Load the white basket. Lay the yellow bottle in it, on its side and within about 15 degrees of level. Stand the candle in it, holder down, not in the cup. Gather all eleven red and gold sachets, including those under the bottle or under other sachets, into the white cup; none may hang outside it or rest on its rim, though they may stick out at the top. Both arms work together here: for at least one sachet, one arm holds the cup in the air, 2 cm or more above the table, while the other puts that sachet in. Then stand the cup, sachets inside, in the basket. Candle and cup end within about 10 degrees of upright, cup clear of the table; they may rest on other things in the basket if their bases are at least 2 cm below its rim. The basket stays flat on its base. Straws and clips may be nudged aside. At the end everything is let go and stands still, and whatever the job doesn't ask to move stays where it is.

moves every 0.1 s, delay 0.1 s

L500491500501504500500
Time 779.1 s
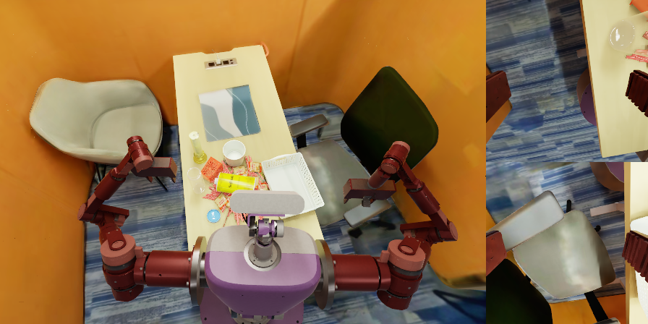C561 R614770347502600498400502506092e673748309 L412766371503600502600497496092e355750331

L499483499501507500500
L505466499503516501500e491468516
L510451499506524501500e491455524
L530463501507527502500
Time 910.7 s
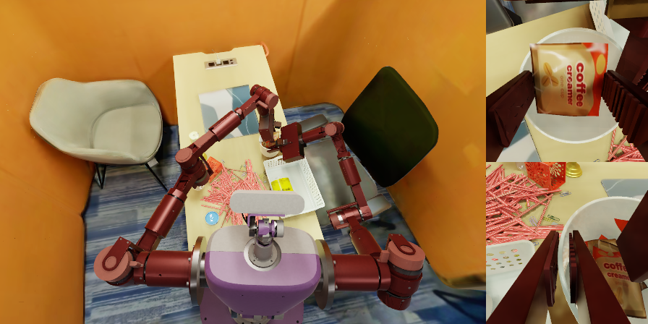C561 R527776413424564507500489599006e614770333 L532770428529596498490501400052e450709363

L498526500
L498515500500500500514
L499504499500500500507e495497502
Re492502499 L500492500e496490503
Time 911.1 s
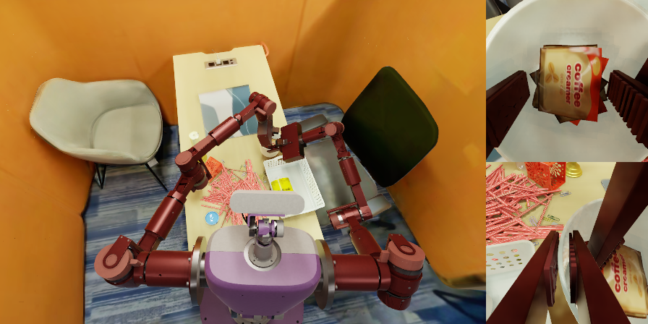C561 R527776413424564507500489599006e613770333 L531779427529596497490500401061e447713363

Re491503499 L499482501
L491468500501494500500
L483457499501489500500
R500493500499502500494 L462464500502488500510
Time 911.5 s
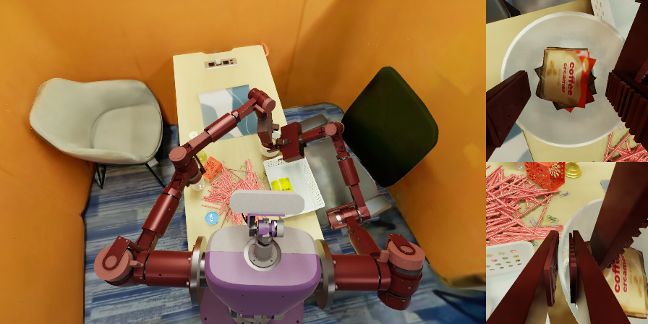C561 R527776413424564508500489599006e612770333 L527766427529596500499501400059e437710366

R500485500499505499494 L446473498502487499510
R502471499500510498494 L439476499502487499500
R503460498500515497494 L441476498502487499500
R513469486501518498494e499509490 L441475498502486499500
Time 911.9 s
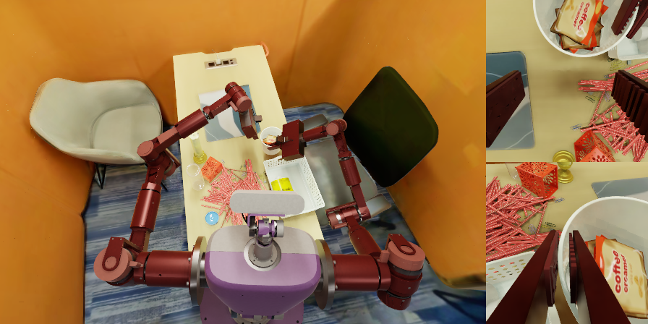C561 R527764412427566518516490598006e613771332 L504753427530595510519504402069e411708369

R523480475501520499494e503520477 L442476497502486499500
R528496470500519499494 L442476497502487498500
R529506468501516500494 L441476497502487497500
R530511467501515501494 L442476497502486497500
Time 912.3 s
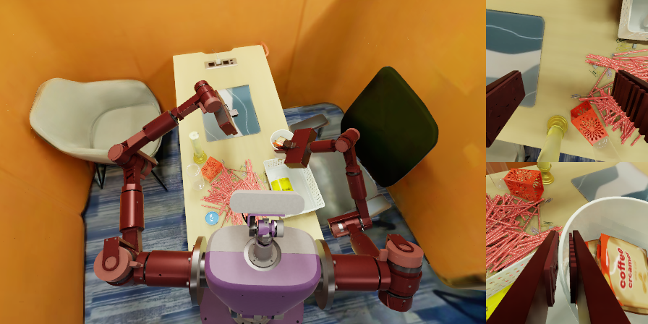C561 R536760401434566536539489592006e615777324 L482744426530594517537505407069e391708367

R530510468502515502494 L442475497502486498500
R523508478501511502494 L442475497502487497500
R515506486500507501494 L442476497502487496500
R508503495500504500494 L446495496502484495500
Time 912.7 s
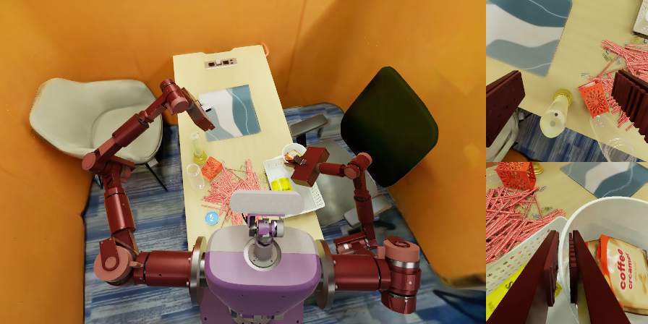C561 R545763389440564548554489583006e620786307 L457734425530592525556505417069e371709359

R504501500 L451514497502482494500
R503500502 L472536499502484495500
R503500502 L492553499501487496500
R502500502 L500542498500493497500
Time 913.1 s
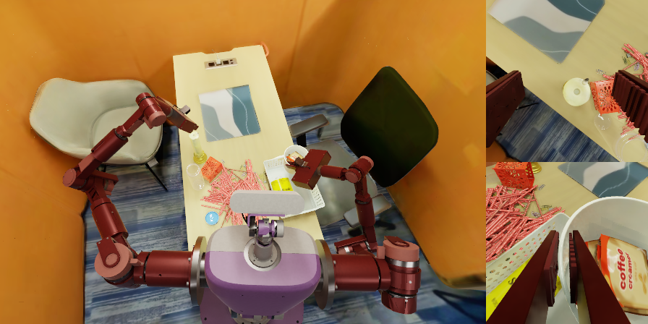C561 R546764387441564549556489582006e620786305 L442741425530588536575502434069e357716349

R502500502 L499527499500496499500e498519492
R502500501 L500512500e500511496
L500504500
hold
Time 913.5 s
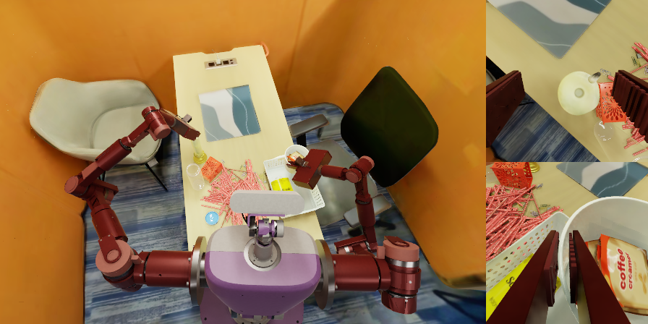C561 R547764388441564549556489582006e620787304 L441751425529588538579501438069e355724345

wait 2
R500507500 L503505496
R499515500 L506510492
R502526500 L504521494
R504533501 L501530498
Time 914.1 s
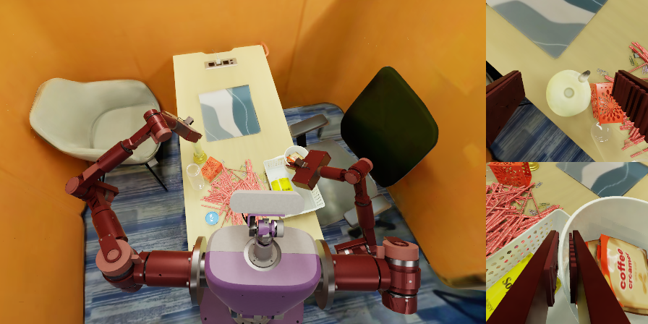C561 R547768388441564550557489582006e620788301 L443754423530588538578501438069e355725344

R504532501 L500525499
R503529500 L500517499
R502527500 L500508499500500500460
R501525500 L500502500500500500460
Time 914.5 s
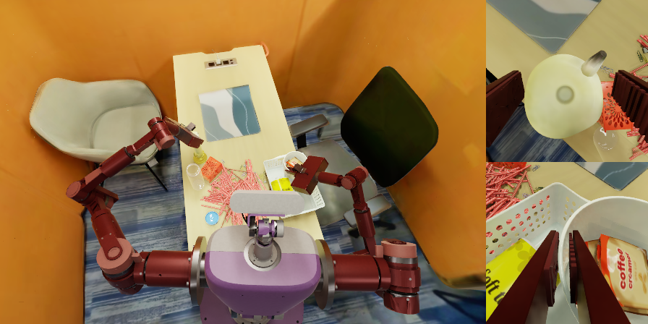C561 R548781389441564550556488582006e622791290 L443763423529588538578500438058e354729342

R500519499 L500500500500500500460
R500514499 L500500500500500500460
R500507499 L500500500500500500460
Re505499499 L500500500500500500460
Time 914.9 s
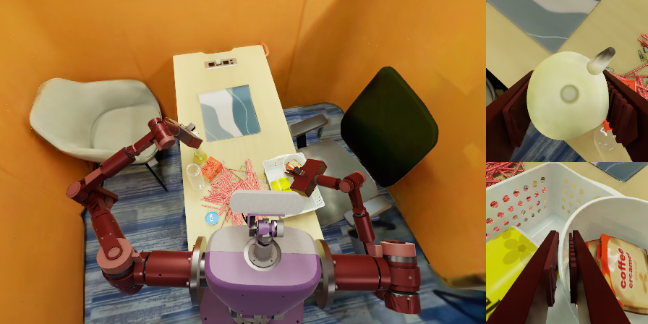C561 R548787389441563550557488582006e622792284 L443763423529588538578501438042e354729342

Re506499500
hold
R501502500
R501503500
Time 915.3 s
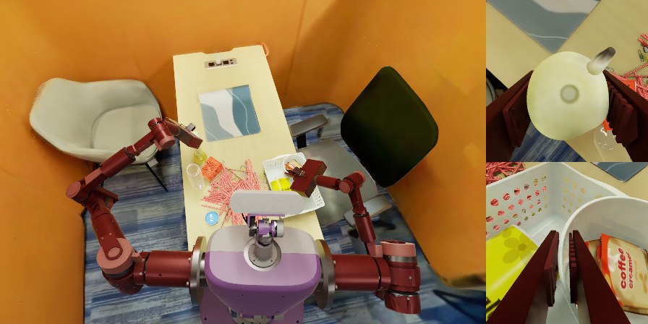C561 R548787389441563550556488582006e623791284 L443763423529588538578501438042e354729342

R501502500
R500500500
hold
R500500500
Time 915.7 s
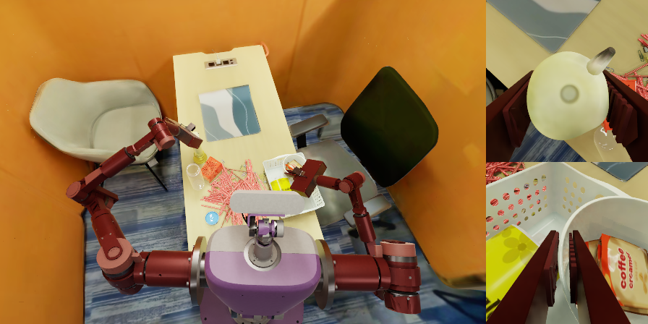C561 R548787389441563550556488582006e623791284 L443763423529588538578501438042e354729342

R500499500
hold
hold
hold
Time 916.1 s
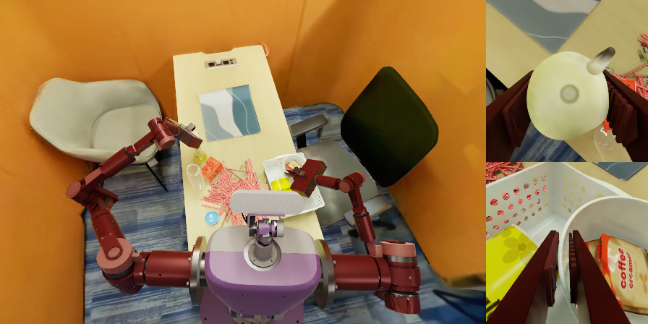C561 R548787389441563550556488582006e623791285 L443763423529588538578501438042e354729342

R500500500500500500520 L500494500
R500500499500500500520 L500487500
R500493499500500500507 L501474500
R500486500 L500463500500501500490
R505476495500499499500 L506455499500503500490
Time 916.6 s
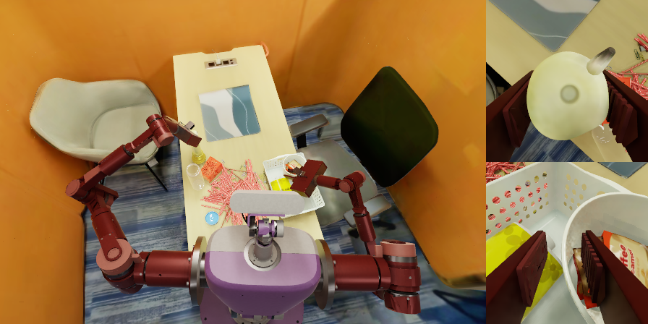C561 R548786389442564549557489582026e624791286 L442758422529589536578500438042e355726344

R511470489499498497500 L511451497500503500490
R524476474498497496500 L529466490501503500490
R536483461498497495500 L545484484501504500490
R541487460497497494500 L550494482500504500490
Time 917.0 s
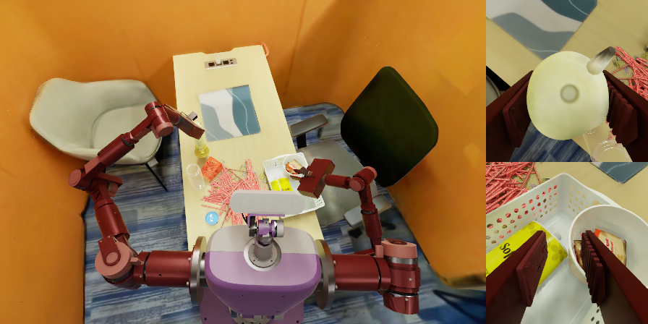C561 R555776380443568546553488584026e629789291 L451741419530588535576500435042e360719351

R543487462497497495500 L550497481500504500490
R548486469497497495500 L550497481500504500490
R552486475496496494500 L549497481500503500490e534500519
R555485483497496494500 L550496481500504500490e537500518
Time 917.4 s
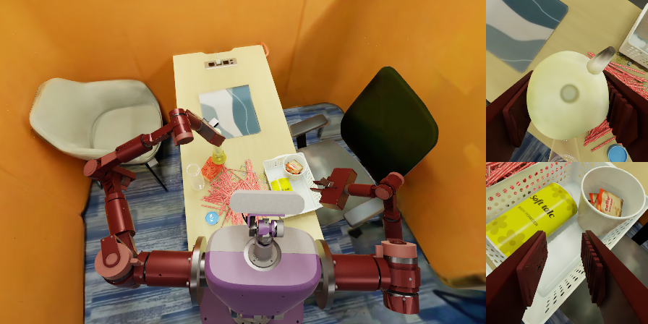C561 R575770364446575539548490587026e642785287 L472740410532589533572500431042e373717359

R556486490497497495500 L551497481500504500490
R554487494497497496500 L550497481501503500490
R551487496497497496500 L550497481501504500490
R536491498498498497500 L550497481500504500490
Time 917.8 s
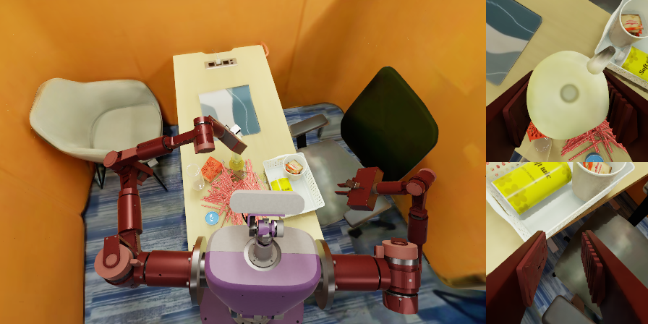C561 R598764358450581532543491590026e655778287 L494739401534589532569500427042e389715365

R521494499 L550497481500503500490
R510498499 L550496481500504500490
R503499500e506496499 L550496481500504500490
Re505496500 L550497480500503500490
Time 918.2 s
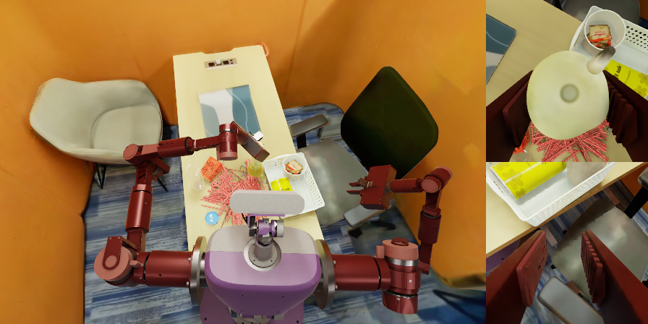C561 R607762358451582531542491590026e660774287 L515738392535589530565500424042e407711369

R500500500 L550497480501504500490
L550497481501504500490
L550497481500503500490e545491497
L550497480500503500490
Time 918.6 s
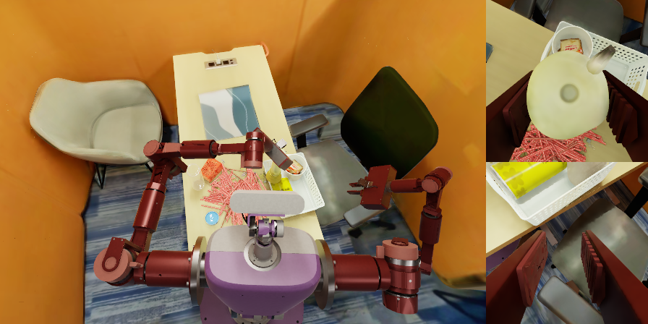C561 R607762358451582530542491590026e660774286 L539737382537589528561500421042e428706369

L550497480500503500490
L550497480500504500490
L550497480500504500490e539478489
L540514484501504500490e526486491
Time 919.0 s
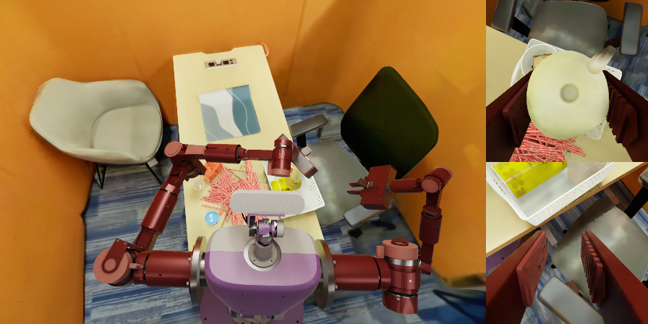C561 R607762358451582530542491590026e660774286 L557736374538589526557500418042e443702366

L531529487501504499490
L515542493
Re505496500 L503550498500502500490e494519502
Re505496500 L500543499e493512502
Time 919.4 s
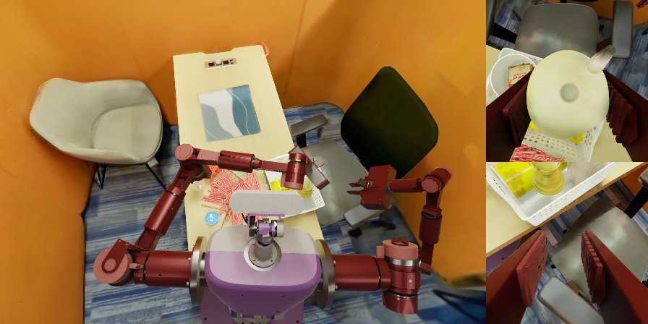C561 R607762358451582530541491591026e661773286 L569752369541588525553500415042e450704363

L499533501
L500522501
L500514501
L500507500
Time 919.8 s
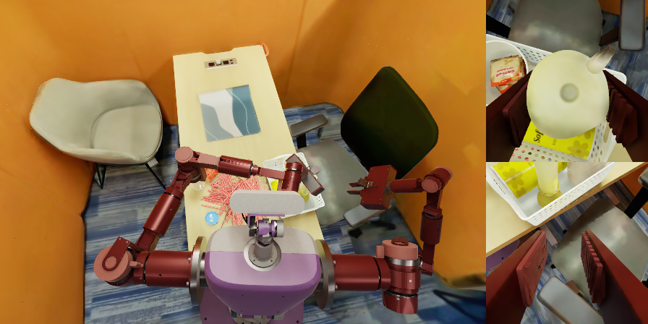C561 R607762358451582530541491591026e661773286 L568762369540588526552501415042e448708363

Le499495501
Le500494501
hold
L500501500
